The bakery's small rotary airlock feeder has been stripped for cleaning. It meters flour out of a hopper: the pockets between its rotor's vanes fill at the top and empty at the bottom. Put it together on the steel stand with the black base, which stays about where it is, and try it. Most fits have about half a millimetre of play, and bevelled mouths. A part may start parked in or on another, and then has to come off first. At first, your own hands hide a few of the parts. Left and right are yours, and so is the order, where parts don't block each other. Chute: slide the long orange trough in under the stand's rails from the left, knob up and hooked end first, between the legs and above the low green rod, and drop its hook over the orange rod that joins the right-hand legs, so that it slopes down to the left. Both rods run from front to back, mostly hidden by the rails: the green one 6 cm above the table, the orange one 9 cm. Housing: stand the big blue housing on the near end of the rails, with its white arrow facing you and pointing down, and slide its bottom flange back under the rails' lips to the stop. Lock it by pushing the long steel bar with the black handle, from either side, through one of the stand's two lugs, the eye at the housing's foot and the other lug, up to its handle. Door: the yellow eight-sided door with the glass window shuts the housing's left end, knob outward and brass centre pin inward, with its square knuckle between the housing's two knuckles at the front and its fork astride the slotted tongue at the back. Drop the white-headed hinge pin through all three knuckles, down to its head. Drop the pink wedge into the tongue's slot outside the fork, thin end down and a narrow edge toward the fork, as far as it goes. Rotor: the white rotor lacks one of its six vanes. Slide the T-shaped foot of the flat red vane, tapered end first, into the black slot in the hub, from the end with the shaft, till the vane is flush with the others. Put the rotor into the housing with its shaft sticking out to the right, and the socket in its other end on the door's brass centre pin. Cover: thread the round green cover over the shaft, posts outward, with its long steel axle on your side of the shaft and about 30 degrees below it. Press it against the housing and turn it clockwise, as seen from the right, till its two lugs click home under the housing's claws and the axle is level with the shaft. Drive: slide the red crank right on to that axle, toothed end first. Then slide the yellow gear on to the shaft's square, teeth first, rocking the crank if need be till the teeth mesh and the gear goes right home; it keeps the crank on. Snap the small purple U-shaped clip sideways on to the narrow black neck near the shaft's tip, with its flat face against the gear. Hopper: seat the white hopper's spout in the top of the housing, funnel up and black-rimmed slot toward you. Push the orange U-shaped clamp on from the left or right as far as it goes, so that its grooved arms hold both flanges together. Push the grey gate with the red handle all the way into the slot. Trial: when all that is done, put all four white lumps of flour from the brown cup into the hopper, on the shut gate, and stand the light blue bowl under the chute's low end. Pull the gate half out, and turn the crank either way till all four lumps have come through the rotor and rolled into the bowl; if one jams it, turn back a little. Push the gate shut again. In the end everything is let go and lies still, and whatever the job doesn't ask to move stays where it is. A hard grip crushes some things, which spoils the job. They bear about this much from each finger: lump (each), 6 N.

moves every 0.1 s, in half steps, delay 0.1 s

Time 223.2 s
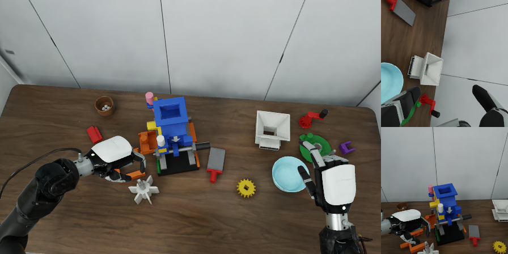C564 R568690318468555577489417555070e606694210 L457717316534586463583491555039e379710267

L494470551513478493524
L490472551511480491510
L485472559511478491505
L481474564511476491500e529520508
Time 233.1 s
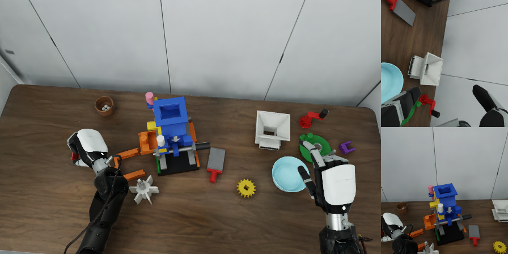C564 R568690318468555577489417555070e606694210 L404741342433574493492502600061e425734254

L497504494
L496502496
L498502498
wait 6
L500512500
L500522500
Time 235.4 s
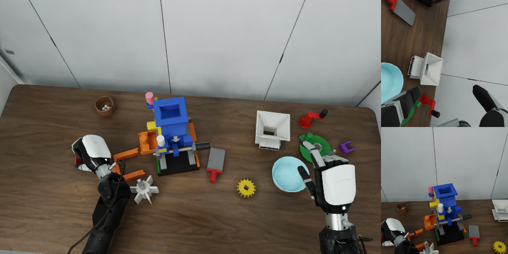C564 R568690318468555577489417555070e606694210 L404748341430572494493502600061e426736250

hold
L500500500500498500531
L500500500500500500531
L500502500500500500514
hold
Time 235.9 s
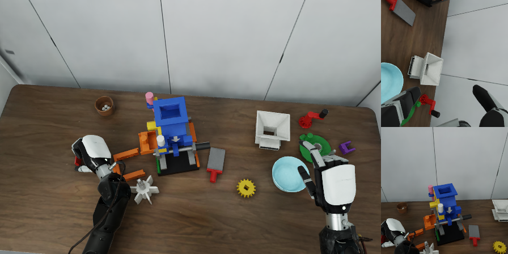C564 R568690318468555577489417555070e606694210 L404749340430571493493502600078e427736250

hold
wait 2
L506478501
L512456501
L518442502
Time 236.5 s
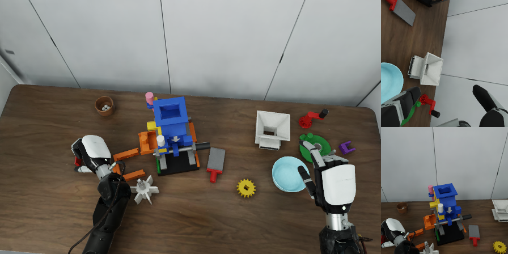C564 R568690318468555577489417555070e606694210 L404747340431572492492503600079e427736250

L521436506
L516460505
L508480503
L504496500
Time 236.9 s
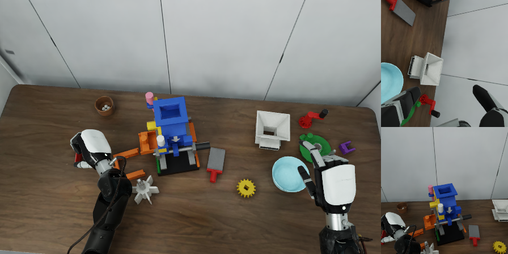C564 R568690318468555577489417555070e606694210 L406738341431572494492502600079e428735253

hold
hold
L489496509500506502495
L474490522502512504495
L463486537504520506495
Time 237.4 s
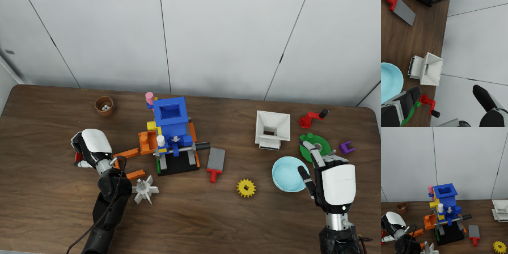C564 R568690318468555577489417555070e606694210 L407738342430572496495502600079e426735253

L454484546507522509495
L452480550507526513495
L454484550505530516495
L460486544506534518495
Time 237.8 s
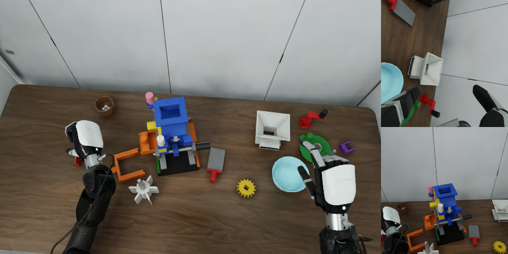C564 R568690318468555577489417555070e606694210 L400734352427568513514496599073e414733255

L463492535504534518495
L470500525499534516495
L477502518499536516495
L483506509499536514495
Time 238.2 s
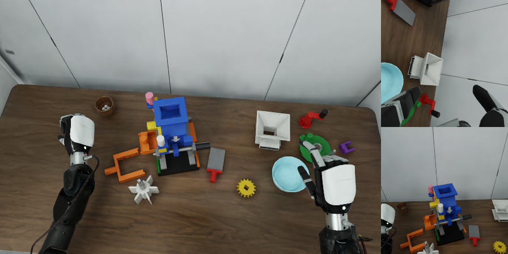C564 R568690318468555577489417555070e606694210 L395732359427559533538495592064e400729254

L484512503497536514495
L488518495493536513495
L489520489493536513495
L488520481493536511495
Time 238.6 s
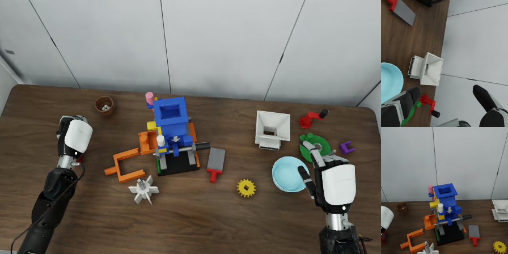C564 R568690318468555577489417555071e606694210 L395733361434554552562500579054e387724250

L490524473491536509495
L489526465489536507495
L490528459488538505495
L490526453488536503495
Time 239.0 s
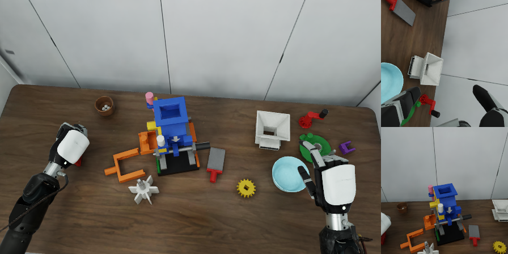C564 R568690318468555577489417555071e606694210 L395736356448554566580506559044e376717245

L489526447488536501495
L495520444490536497495e450450480
L499518442490536495495e456452484
L507512445494534495500
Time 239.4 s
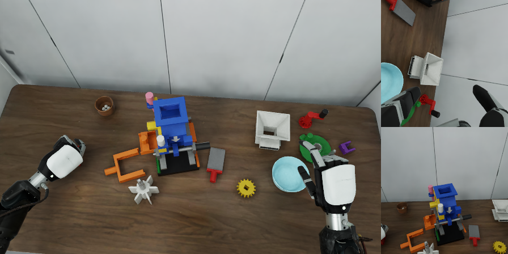C564 R568690318468555577489417555071e606694210 L396739346468559574593507535035e367709241

L512508451497528494500
L511508463497522494500
L509510469499516494500
L506506475500512496500
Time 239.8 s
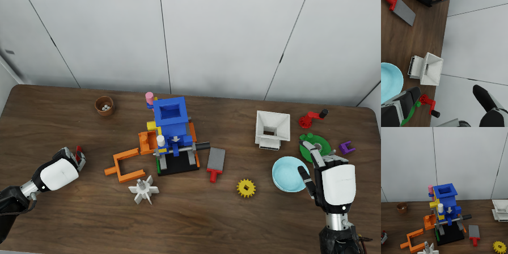C564 R568690318468555577489417555071e606694210 L399740338485561578599504516033e363705239

L506504477500510498500e490488497
L506502481500508498500
L505502484500508498500
L505504484500508498500
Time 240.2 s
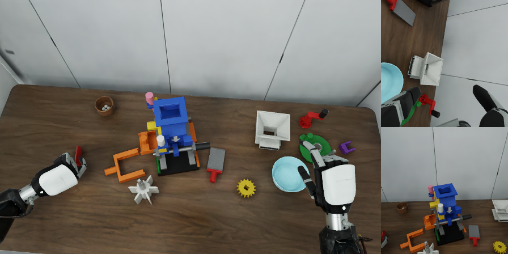C564 R568690318468555577489417555071e606694210 L401741334492561579600502509033e362703239

L503502486502506498500
L503502486502506498500
L501502490
L499502494
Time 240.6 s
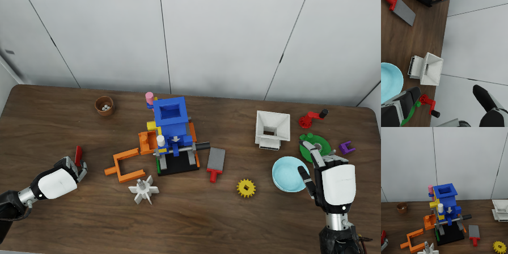C564 R568690318468555577489417555071e606694210 L402741331497561579600500504032e362703239

hold
hold
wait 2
L499510510
L498520520500496498500
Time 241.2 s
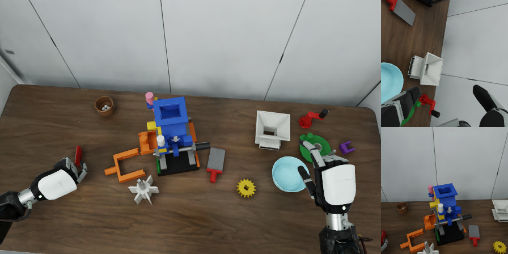C564 R568690318468555577489417555071e606694210 L402742331497561579600500504032e362703239

L498522528498494498500
L505518530500494498500
L504514524
L504510520
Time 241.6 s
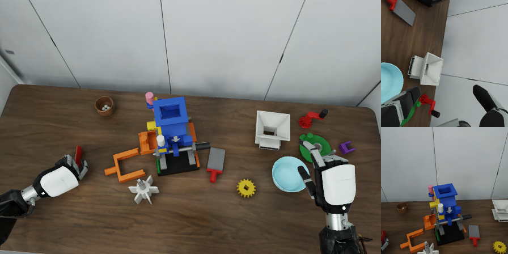C564 R568690318468555577489417555071e606694210 L401746335494562578600499508032e365706241

L502508518
L502508518
L503504512502502500495
L505500508502502500495
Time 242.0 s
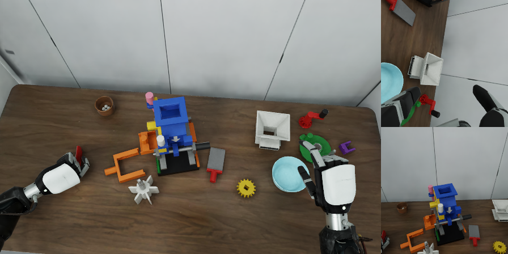C564 R568690318468555577489417555071e606694210 L401748337494562578600499508031e366707244

L502498504502500500495
L502498504500500500495
L502498502500500500495e496494504
L502498502500500500495
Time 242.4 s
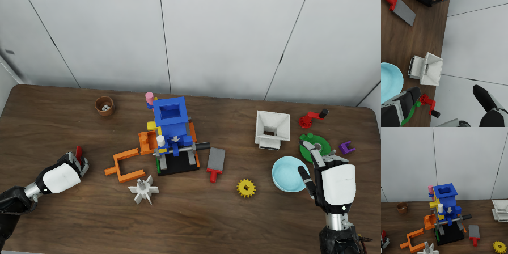C564 R568690318468555577489417555071e606694210 L401748337495562579600499508021e367708245

L502500502500500500495
L500496504502500500495
L498496504502500500495
L500496502500500500495
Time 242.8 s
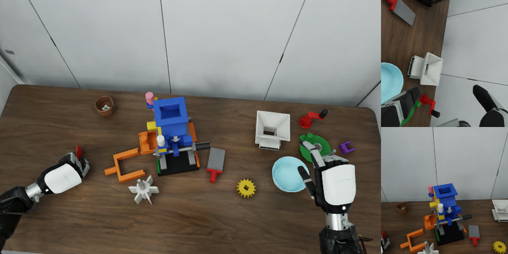C564 R568690318468555577489417555071e606694210 L402748338495562579600499507011e367707245

hold
hold
hold
L500482500500500500509
L500460500
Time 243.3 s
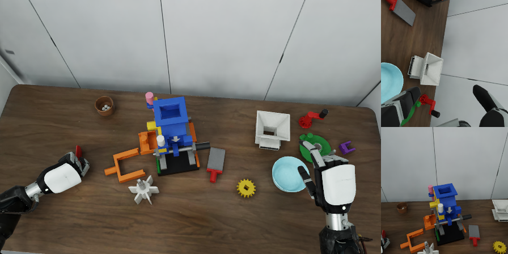C564 R568690318468555577489417555071e606694210 L402748338495562579600499507010e366707245

L500448498
L498448496
L497472494
L498490496
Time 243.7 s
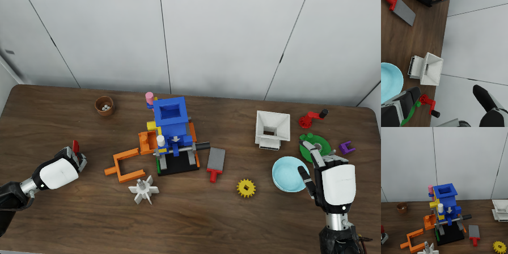C564 R568690318468555577489417555071e606694210 L402738339495561579600499507010e363703244

L498504496
L500504496
L500504496
L500504496
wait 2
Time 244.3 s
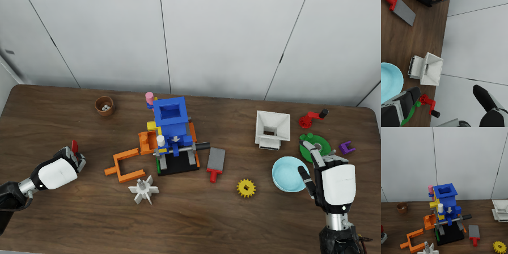C564 R568690318468555577489417555071e606694210 L402738338495561579600500507010e362702243

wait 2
L500498500492488497500
L500496498483476493500
L516486497485474487500
L528476500486474481500
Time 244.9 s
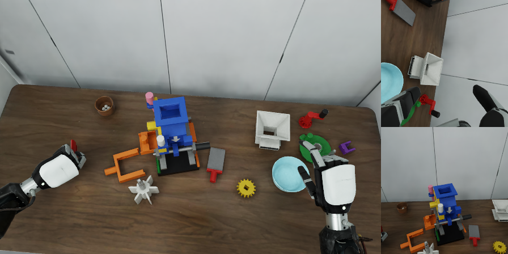C564 R568690318468555577489417555071e606694210 L402737339488567573598497519010e362702241

L536470499488476475500e501506486
L544470494488480473500e503506490
L543474490488482475500
L543474486486484475500
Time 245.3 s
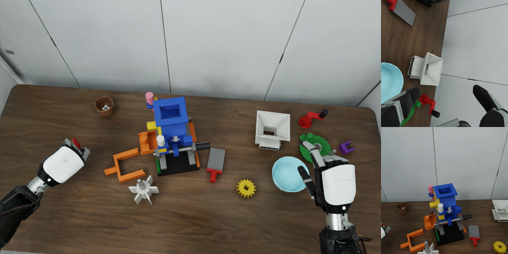C564 R568690318468555577489417555071e606694210 L407732339488577563591484537010e362704238

L543474482484486473500
L541474482482486473500
L542478478478488474500
L548480476478492474500
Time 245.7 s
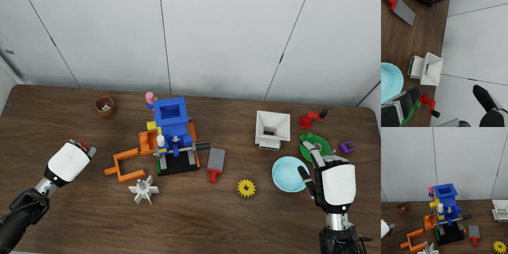C564 R568690318468555577489417555071e606694210 L415729335497587549583474550010e364707236

L548482474476494476500
L548484472474496478500
L550484470474500480500
L552482472474502480500
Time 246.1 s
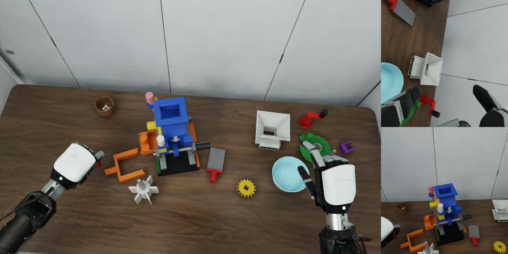C564 R568690318468555577489417555071e606694210 L425728328511595530576473559010e366709237

L552484474472504482500
L552486476471506484500
L550486478471510486500
L550488480471510488500
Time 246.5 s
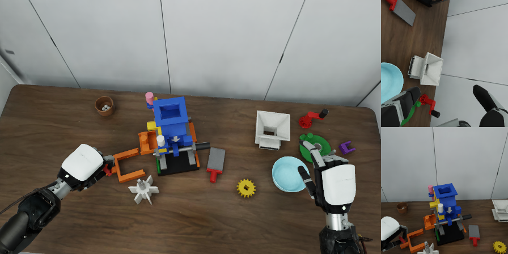C564 R568690318468555577489417555071e606694210 L434727321524597507575477562010e367709242

L545488488471510490500
L544486494471512490500
L541484505471512490500e528504564
L535484515469510493500e534504567
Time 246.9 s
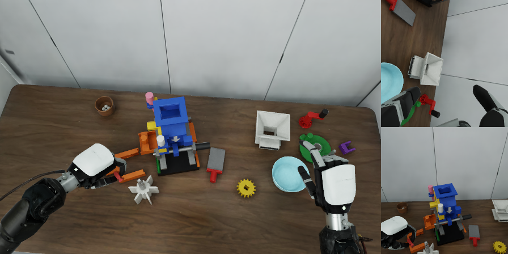C564 R568690318468555577489417555071e606694210 L444726316530594482579486560010e369708251

L534482521471508490500
L528480526477504492500
L522486524482502496500
L519490516484502495500
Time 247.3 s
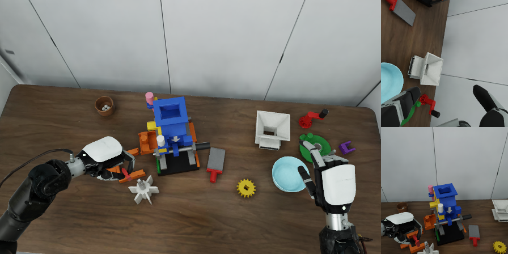C564 R568690318468555577489417555071e606694210 L449723318534586462582493557010e375708262

L517492513486502495500
L515494511486502497500
L517496511486502497500
L517494511488502495500
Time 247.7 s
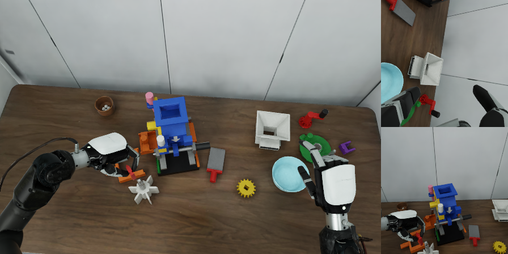C564 R568690318468555577489417555071e606694210 L452722319535580452583497556010e377707268

L513496509492500497500
L507498507e497486512
L504500504e493486509
L498502504
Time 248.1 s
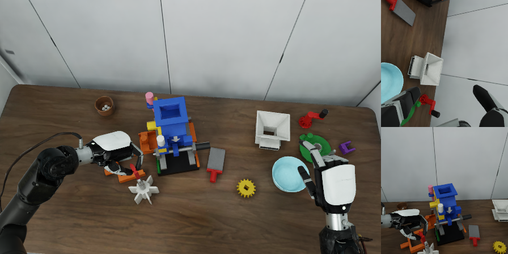C564 R568690318468555577489417555071e606694210 L455721320537577448584497555010e379706270

L499500506
L500498504
L500498504
hold
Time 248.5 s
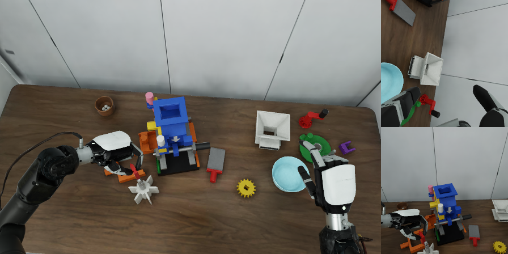C564 R568690318468555577489417555071e606694210 L455721320536577448583498555010e378705271

hold
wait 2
L502504496500504500500
L505506490502506500500
L507506485504508500500
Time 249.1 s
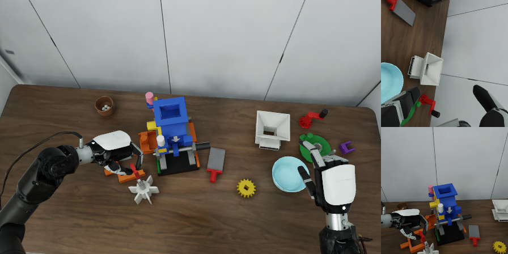C564 R568690318468555577489417555071e606694210 L455722320536577448584498555010e378705271

L507508485504508498500
L503508488504506500500
L501512492e494498495
L501514494e494498495
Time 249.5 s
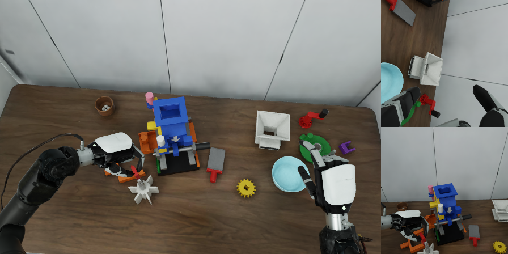C564 R568690318468555577489417555071e606694210 L456722319535578448585496552010e378706270

L500518496
L500514496
L500508496
L500504496
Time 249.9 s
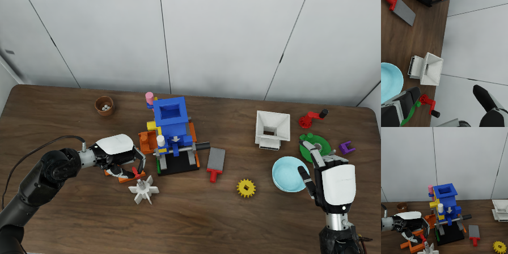C564 R568690318468555577489417555071e606694210 L456724318535578448586496551010e378705270

L500504498
L500504498
L500504498
hold
hold
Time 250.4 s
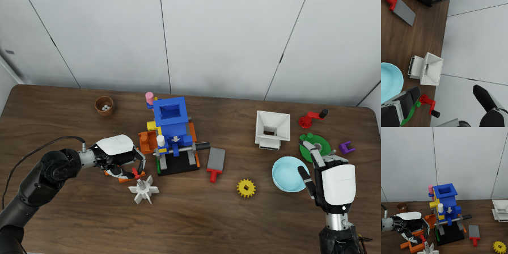C564 R568690318468555577489417555071e606694210 L456724318535578448586496551010e378706269

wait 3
L500502498
L502506496
L502510496
L502510496498502498500
L504506496
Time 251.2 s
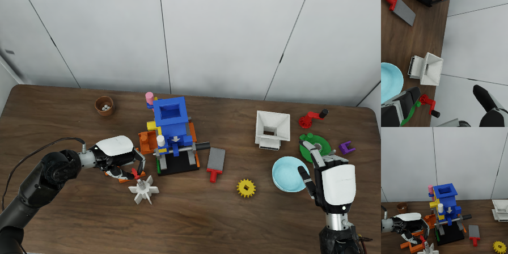C564 R568690318468555577489417555071e606694210 L456726318534579448586496551010e377706269

hold
hold
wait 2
L502500498502500500500
L504502498502498502500
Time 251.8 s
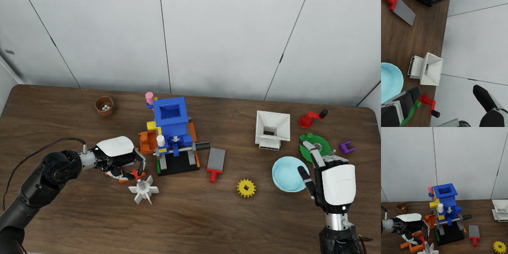C564 R568690318468555577489417555071e606694210 L456726317534578448586496551010e378707268

L504506498
L502510498
L500514498
L500516498
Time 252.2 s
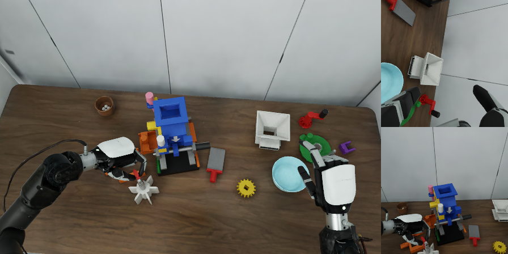C564 R568690318468555577489417555071e606694210 L457727317534579449586496551010e378707268

L500514498
L500514498
L500510500
L500506500
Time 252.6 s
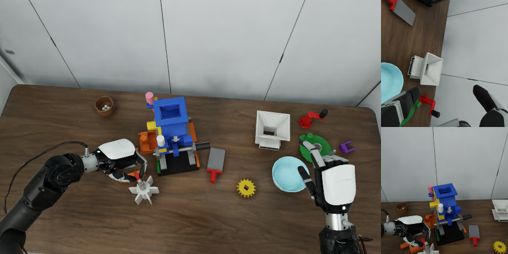C564 R568690318468555577489417555071e606694210 L457730317534578448586496551010e378708267

hold
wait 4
L498506500
L494514501
L496520498
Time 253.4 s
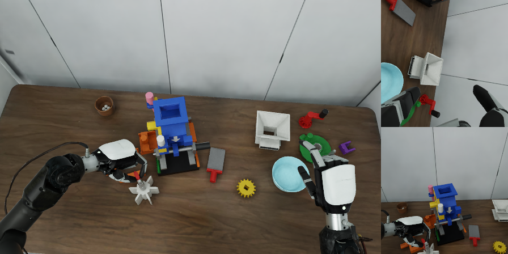C564 R568690318468555577489417555071e606694210 L457731317534579449586496551010e378709267

L496524500
L498524500
L498522500
L500522500
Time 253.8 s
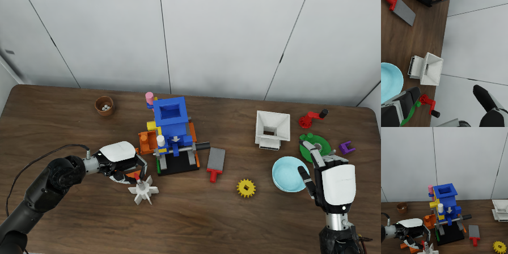C564 R568690318468555577489417555071e606694210 L456735317534579449586496551010e379710265

L500522500
L498520500
L498518498
L498518498
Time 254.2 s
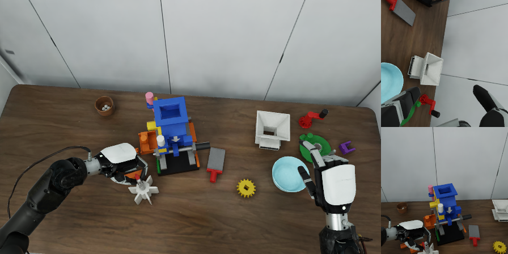C564 R568690318468555577489417555071e606694210 L456738317535579449586495551010e379711264

L496524498
L496528498
L494532497
L492530495494498504500
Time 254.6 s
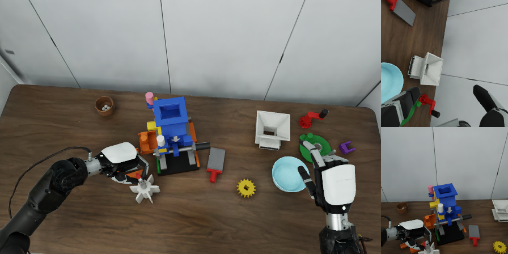C564 R568690318468555577489417555071e606694210 L457738318536579451586492550010e380712264

L491530493495498506500
L489530493495498506500
L489530493493498507500
L489530491493498507500
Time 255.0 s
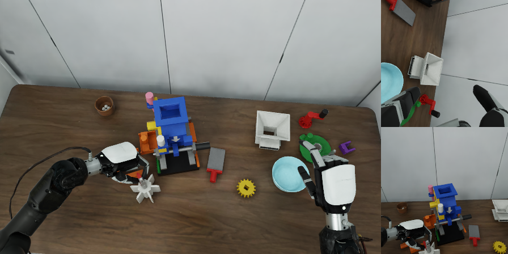C564 R568690318468555577489417555071e606694210 L457738318537579451586491550010e380712264

L489528491493498507500
L489528491493498507500
L489530493493498507500
L489530493493498507500
L489528491493498507500
L489528491493498507500
L489530491493498507500
L489530491493498507500
L489520491493498507500
L489510491493498507500
L489502491493498507500
